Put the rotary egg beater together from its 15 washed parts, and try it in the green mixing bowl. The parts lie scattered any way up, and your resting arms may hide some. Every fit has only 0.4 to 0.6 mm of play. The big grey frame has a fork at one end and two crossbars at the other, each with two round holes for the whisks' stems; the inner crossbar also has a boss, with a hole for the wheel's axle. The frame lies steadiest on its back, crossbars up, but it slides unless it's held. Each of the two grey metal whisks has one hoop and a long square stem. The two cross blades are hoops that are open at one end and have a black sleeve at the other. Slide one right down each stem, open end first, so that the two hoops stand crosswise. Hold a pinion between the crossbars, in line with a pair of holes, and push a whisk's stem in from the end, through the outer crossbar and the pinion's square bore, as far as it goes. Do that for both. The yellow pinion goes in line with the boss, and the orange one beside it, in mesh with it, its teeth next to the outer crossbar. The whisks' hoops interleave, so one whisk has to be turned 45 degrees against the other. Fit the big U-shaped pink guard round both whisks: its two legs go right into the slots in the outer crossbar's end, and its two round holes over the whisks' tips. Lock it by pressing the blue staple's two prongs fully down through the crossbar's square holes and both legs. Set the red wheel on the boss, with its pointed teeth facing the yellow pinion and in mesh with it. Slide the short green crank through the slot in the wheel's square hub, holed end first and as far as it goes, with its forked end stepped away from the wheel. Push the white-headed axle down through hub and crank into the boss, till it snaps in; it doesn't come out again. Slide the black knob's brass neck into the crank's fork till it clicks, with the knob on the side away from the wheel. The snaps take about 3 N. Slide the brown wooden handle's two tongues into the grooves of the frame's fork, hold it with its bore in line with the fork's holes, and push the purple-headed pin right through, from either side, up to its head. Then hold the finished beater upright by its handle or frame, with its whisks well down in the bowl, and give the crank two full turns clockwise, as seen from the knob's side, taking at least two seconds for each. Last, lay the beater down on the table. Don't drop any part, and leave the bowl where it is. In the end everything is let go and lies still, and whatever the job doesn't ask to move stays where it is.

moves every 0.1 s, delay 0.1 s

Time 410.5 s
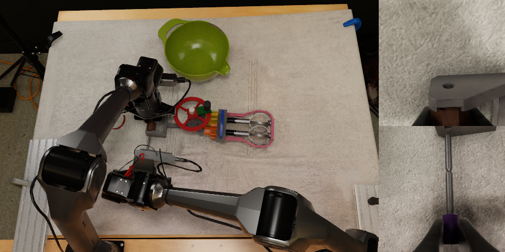C569 R453738314493578562597520486011 L458741348498600499599502488024

R501499497
R501499497
R501499497
R501500497
R501500498
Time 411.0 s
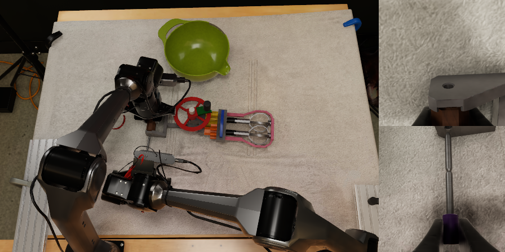C569 R452738314493577563597520487011 L458741348498600499599502488024

hold
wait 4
R501500503
R502500506501500499490
R502500505
R501499503
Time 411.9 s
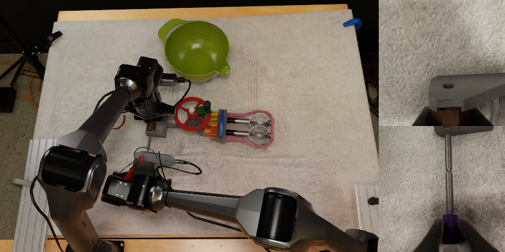C569 R453738314493577563597519487011 L458741348498600499599502488024

R501500503
R500500503
R500500503
R500500503
R500500503
R500500502
hold
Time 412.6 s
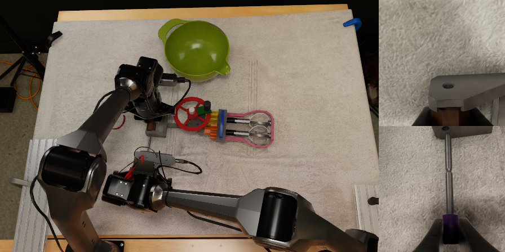C569 R453738314494577564597519487011 L458741348498600499599502488024

hold
hold
hold
R499500500
R499499501
hold
hold
hold
hold
hold
R499499501
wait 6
R500500501
hold
R500500502
hold
R500501502
